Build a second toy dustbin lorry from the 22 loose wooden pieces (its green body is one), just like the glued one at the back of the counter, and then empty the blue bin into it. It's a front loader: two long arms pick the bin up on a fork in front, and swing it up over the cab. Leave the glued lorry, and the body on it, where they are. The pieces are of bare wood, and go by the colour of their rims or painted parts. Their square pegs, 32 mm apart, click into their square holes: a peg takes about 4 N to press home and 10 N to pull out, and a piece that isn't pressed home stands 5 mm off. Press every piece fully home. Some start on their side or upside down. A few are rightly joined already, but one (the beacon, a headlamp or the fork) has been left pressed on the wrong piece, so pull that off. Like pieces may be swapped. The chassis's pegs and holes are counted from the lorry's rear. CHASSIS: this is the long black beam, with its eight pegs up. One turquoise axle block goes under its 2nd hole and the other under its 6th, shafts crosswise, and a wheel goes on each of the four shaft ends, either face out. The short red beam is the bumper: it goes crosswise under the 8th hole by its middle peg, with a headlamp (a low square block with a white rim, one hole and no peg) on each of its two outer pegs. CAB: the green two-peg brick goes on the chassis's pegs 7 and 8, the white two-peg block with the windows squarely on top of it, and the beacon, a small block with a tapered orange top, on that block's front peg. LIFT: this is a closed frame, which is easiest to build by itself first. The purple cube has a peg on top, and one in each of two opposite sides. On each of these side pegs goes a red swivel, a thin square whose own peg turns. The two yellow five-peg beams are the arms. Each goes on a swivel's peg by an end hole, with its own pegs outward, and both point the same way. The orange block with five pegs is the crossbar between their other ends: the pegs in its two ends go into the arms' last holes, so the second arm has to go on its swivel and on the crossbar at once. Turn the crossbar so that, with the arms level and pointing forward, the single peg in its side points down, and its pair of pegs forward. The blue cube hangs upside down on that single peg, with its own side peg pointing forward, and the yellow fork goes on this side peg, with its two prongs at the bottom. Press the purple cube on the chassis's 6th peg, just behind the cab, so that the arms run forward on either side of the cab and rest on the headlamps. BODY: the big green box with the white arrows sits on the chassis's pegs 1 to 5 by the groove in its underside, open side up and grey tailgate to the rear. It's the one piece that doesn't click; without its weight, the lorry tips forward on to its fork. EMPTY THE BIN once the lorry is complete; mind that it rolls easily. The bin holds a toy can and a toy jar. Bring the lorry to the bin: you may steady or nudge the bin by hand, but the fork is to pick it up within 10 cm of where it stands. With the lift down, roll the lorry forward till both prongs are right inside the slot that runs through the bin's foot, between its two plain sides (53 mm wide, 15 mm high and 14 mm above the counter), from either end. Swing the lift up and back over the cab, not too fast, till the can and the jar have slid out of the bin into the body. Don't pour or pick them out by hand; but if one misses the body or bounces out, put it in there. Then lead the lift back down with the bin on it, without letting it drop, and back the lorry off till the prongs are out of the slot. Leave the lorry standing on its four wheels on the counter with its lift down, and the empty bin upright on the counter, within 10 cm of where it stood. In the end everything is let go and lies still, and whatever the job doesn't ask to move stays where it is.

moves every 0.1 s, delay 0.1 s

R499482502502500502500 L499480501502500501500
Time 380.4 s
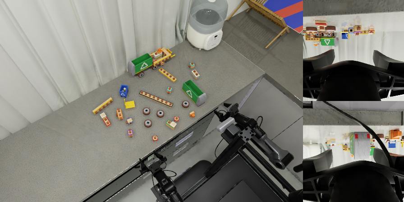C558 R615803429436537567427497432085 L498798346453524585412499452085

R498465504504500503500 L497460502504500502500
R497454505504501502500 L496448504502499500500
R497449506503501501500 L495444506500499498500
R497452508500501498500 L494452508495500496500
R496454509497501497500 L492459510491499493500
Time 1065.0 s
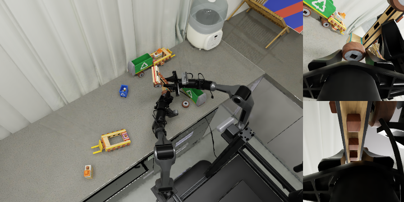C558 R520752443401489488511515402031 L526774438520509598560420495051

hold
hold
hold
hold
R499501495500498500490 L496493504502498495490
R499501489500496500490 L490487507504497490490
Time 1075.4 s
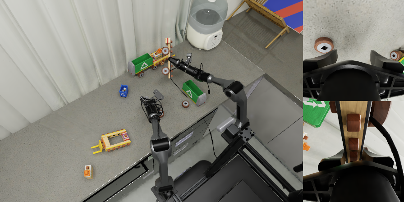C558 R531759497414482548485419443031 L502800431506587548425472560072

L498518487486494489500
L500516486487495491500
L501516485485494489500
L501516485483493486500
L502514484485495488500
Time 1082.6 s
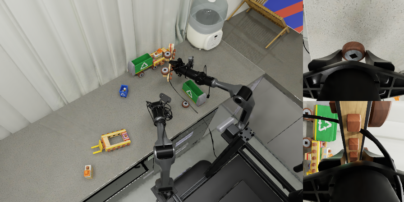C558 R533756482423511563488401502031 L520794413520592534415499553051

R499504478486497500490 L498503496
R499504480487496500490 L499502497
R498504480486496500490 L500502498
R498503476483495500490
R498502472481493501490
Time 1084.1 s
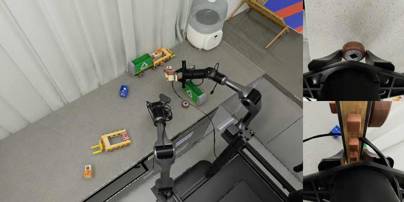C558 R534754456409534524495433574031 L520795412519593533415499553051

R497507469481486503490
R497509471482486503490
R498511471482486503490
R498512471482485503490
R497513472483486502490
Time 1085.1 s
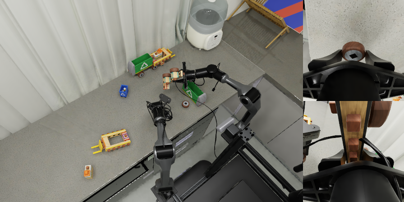C558 R534752451403525504493458590031 L520795412519593532415499553051

R497509476490488501490
R497510476490488501490
R497510477490488501490
R498508478492489501490
R500505480494490501490
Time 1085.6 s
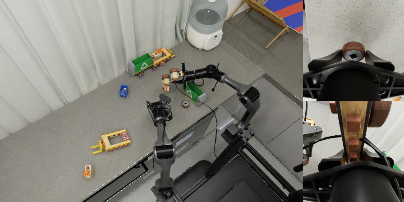C558 R534755448403525498489463592031 L520795412519593532415499553051

R501501483497492501490
R501499487498494500490
R501499492499496500490
R500499495
R500499498
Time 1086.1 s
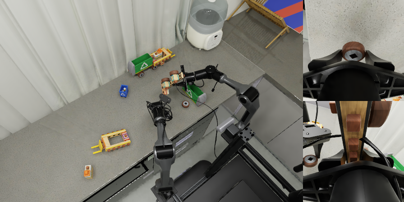C558 R534755445403524492484465592031 L520795412519593532415499553051

hold
hold
hold
hold
hold
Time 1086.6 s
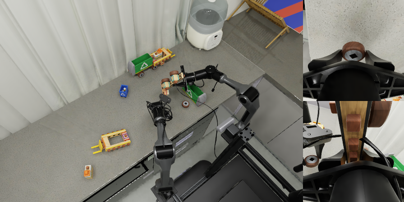C558 R534755445403524492484466593031 L520795412519593532415500552051

L500499501502493495490
L500498502504487491490
L500495504506482488490
L501492508508480486490
L501491510509480485490
L501490511509480485490
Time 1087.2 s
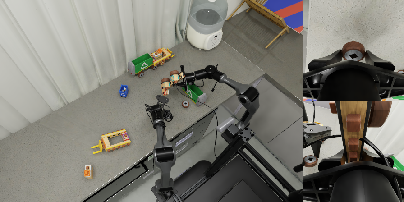C558 R534754445403524492484466592031 L520794412524588541407509535051

L501490511509480485490
L501489512509479485490
L500488512509479485490
L500488513509479484490
L499487513509480484490
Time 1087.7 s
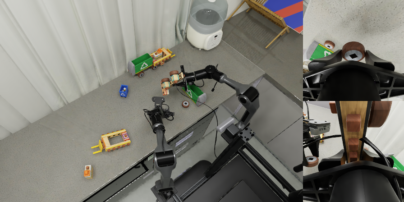C558 R534754445403524492484466592031 L522792414526580555404525510051

L499487513509480484490
L499486513509480484490
L499486514509479483490
L499486514509480483490
L499485514509480483490
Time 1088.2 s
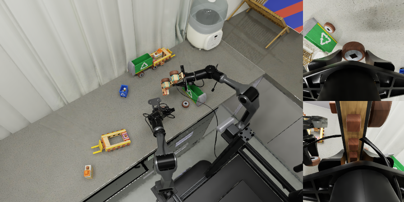C558 R534754445403524492484466592031 L523789416525569567411544488051

L499485514508480483490
L499484514508480483490
L499484513508481483490
L499485513509481483490
L498485513509481483490
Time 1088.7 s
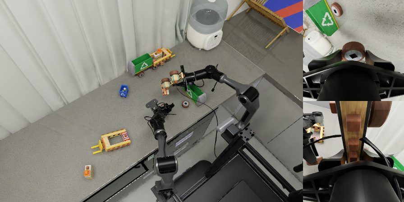C558 R534754445403524492484466592031 L524785419521559578428564472051

L498484513508481483490
L497484513508481482490
L497484512508482482490
L496484512508482483490
L496484512508482483490
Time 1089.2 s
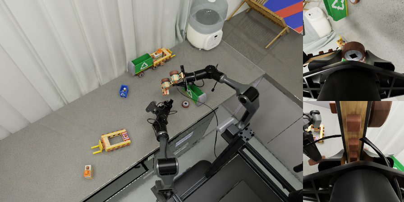C558 R534754445403524492484466592031 L526781422515549586454581463051

L496484512508482483490
L496485511507482482490
L496485510507483482490
L496485510507483482490
L495486509507484484490
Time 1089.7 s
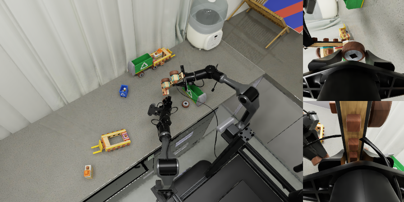C558 R534754445403524492484466592031 L527777425507540592485591462051

L495486509507484484490
L495488508506486486490
L496489508505487487490
L496490508505487487490
L496489509506486485490
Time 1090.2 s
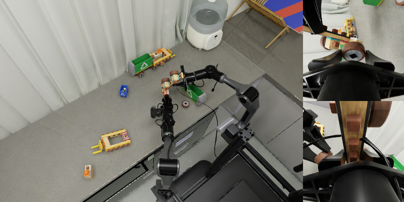C558 R534754445403524492484466592031 L527773427497533594513594467051

L496489509506485484490
L497488510507485484490
L498487510507486484490
L497486511507486484490
L497487510507486484490
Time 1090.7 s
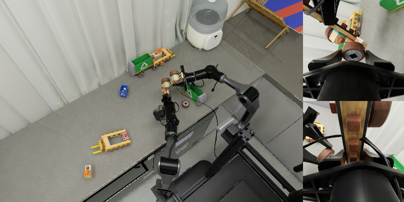C558 R534754445403524492484466592031 L528770429486530594544587479051

L497488509506486484490
L498489508506486484490
L498490508506486485490
L498492507505490491490
L498493506503495497490
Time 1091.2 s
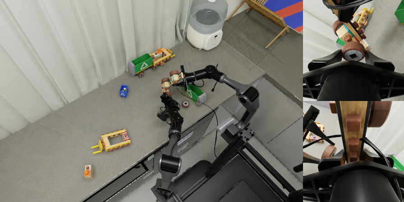C558 R534754445403524492484466592031 L527768430475529592567574495051

L499493505502499502490
L500492506502500504490
L500492506502501505490
L500492506502501505490
L500494504502501505490
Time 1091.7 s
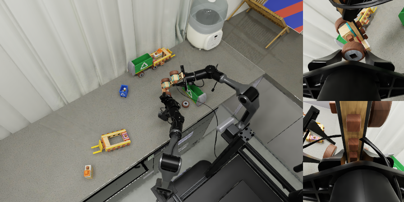C558 R534754445403524492484466592031 L527768431473529592569573497051

L500496503501501504490
L500497502
hold
hold
hold
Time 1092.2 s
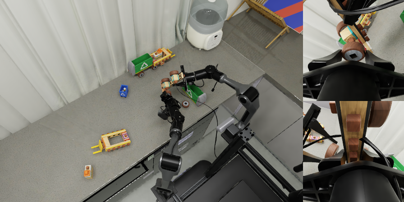C558 R534754445403524492484466592031 L527767431473527592566575497051

hold
L499499504
L499497507
L498497508
L498498507
L498498507
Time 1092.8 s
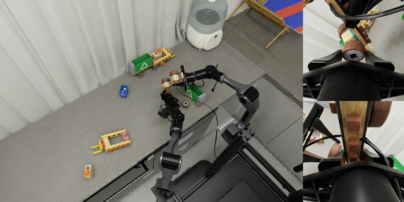C558 R534754445403524492484466592031 L527765434472526592565576498051

L499498507
L499498507
L501499505
L502500502
L502500501
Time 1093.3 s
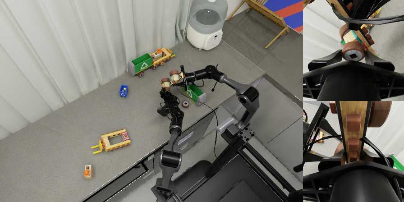C558 R534754445403524492484466592031 L526765436471527592564577498051

L503500500
L503500500
L502500500
L502499500
hold
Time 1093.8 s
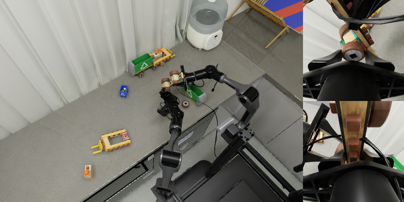C558 R534755445403524492484466592031 L526765436472527592565576498051

hold
hold
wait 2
L501500500
L501502501
L502504502
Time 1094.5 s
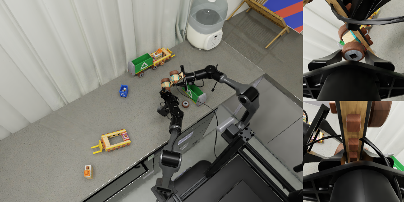C558 R534755445403524492484466592031 L526765436472527592566575497051

L503505503
L503507503500500501490
L504509504
L505510504
L506511504
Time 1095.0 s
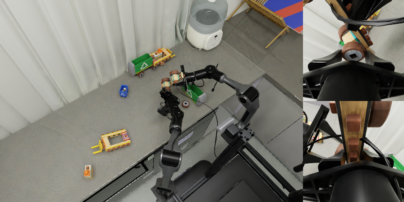C558 R534755445403524493484466593031 L527766437473527592566575498051

R500500497 L505509503
R500500497 L503507502
R500499498 L501507501505497501490
L501507502511494501490
L502507502515492500490
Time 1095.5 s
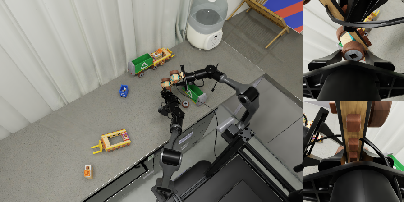C558 R534755446403525493484465593031 L528767438471522593566575503051

L502506502517491501490
R500499498 L501506501517491502490
R500499497 L501506501517491502490
R499499497 L501506500517491502490
R499499497 L501506500518491503490
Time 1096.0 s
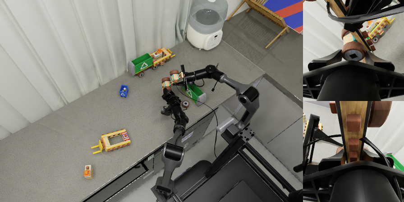C558 R534755446403525494485465593031 L528767440460502592566570527051

R500499497 L501506499513495499490
R500499497 L501505498508499496490
R500498497 L499502497503498504490
R500498497 L498500497500494515490
R500499497 L497498497500496512490
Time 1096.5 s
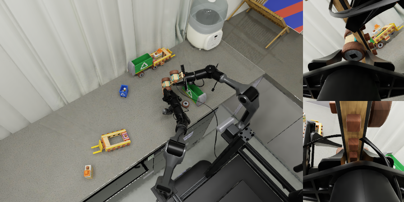C558 R534755446403525494485465593031 L528768440456493590563569536051

R500499497 L496496496501499504490
R500499497 L496497497
R500499497 L497497497
R500500497 L497498497502499501490
R500500498 L497498497503498502490
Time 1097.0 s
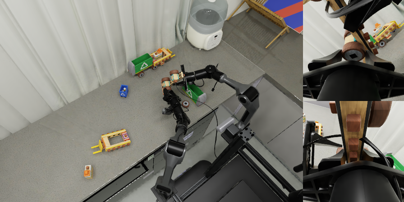C558 R534755446403524494485465593031 L528767440457494590563569535051

R500500498 L497498496503498502490
R500500498 L497498496502498502490
R500500498 L497498497502498502490
L498498497502499502490
L498498498
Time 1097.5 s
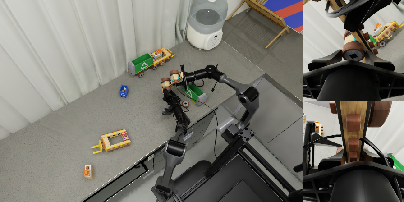C558 R534755446403524493485465593031 L528767440456493590563569536051

L498499499
L498498500
hold
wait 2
R501503494499497499490 L499491502503501499490
R502505486498494498490 L499482504506502498490
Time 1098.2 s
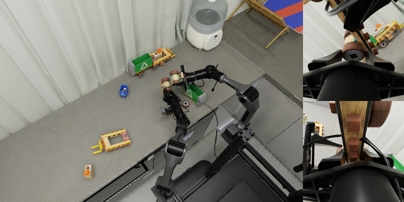C558 R534755446403524492484466593031 L528767439456492590562569537051

R502506481498492498490 L500477504508503497490
R502508477497490497490 L499472503509504496490
R501509478497491497490 L500476503507500499490
R500510479496491497490 L502479503506496503490
R500511478496491496490 L500478502502496507490
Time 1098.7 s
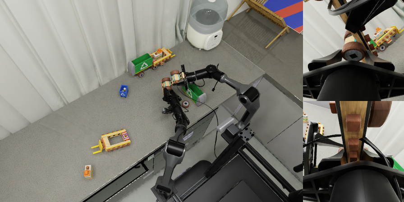C558 R535754445403523492484463592031 L528766440458489590564567538051

R499511477495491496490 L496478500498497510490
R499511477495491496490 L497478500503499512490
R499511477496491496490 L499479500509500512490
R499512477496491496490 L499479500508500504490
R498512476496491496490 L499480500506500497490
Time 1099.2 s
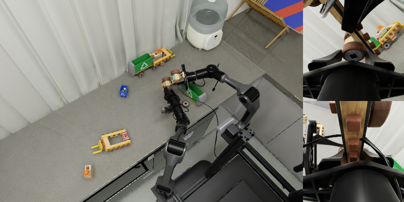C558 R535753446403523492484464592031 L528765441458485590554575538051

R498512476496491496490 L498480500505501493490
R498513476496491496490 L498480500505502491490
R497510485496494497490 L498489500503501492490
R497508492497497498490 L498497499500499494490
R497508493497498498490 L498498499499499496490
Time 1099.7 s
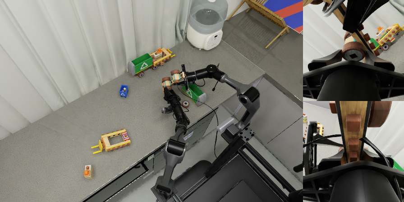C558 R535753445403523492484464592031 L528765440458487590559571538051

R497506498498500499490 L498502499499499495490
R497505503498502499490 L498505499498500494490
R497503507499503499490 L498506499497500494490
R497502509499504500490 L498508500497501494490
R497501512499505500490 L499510499497501494490
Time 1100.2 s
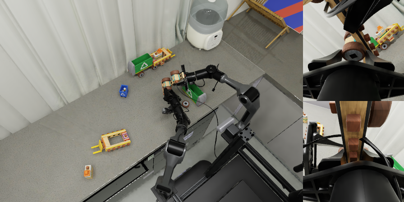C558 R535754445403524492484464592031 L528766440457489590562568538051

R498501515500506500490 L499512499496501494490
R498499518500507501490 L498514499495500494490
R498499518500507501490 L499514499495500495490
R498499518501507501490 L499514499495497500490
R498499518501507501490 L498513499495493504490
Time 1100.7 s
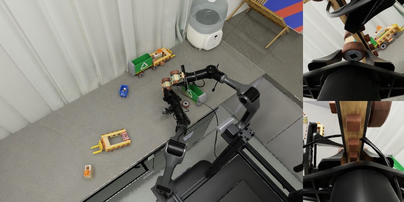C558 R534754445403524492484465592031 L528766440456491590564567538051

R498498518501507501490 L497512499495496502490
R499498518501507501490 L497512500496501498490
R499498518501507501490 L499512501496503497490
R499498517501506501490 L500513501496502497490
R499498515501506501490 L500512500496501498490
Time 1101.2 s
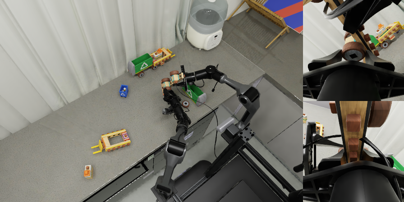C558 R534754445403524493484465592031 L528766440455490589562569539051

R500498513501505501490 L500512500496501498490
R500498513501505501490 L500512500496501498490
R501497512501504501490 L501511499496501498490
R502496511502504501490 L500509499497501499490
R502495510502504501490 L501508499
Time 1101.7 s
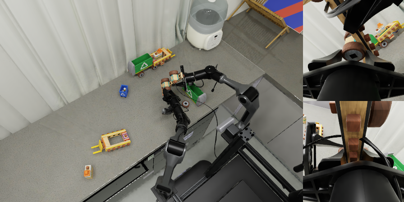C558 R533755445403524493485467593031 L527767440455492589562568538051

R502495510502503501490 L501507499
R502496509502503501490 L501507499
R502496509502503501490 L501507499
R502496508502503501490 L501507499
R502496508502503501490 L501507499
R502496508502503501490 L501507499
R502496508502503501490 L501507499
R502496508502503501490 L501507499
R502496508502503501490 L501507499
R502496508502503501490 L501508499
R502496508502503501490 L501507499
R502496508502503501490 L501507499
R502496508502503501490 L501508499498500500522
R502496508502503501490 L501508499498500500522
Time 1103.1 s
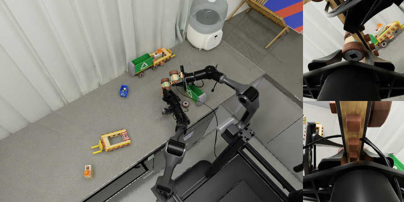C558 R533755446403524494486467593031 L527767440455492589563568537055

R502497507502503501490 L501507499498500500517
R498507483499493498490 L502495501
R494513467497487496490 L502486501504500500500
R494513469497488496490 L501486501504500500500
R497512478497491496490 L501487501503500500500
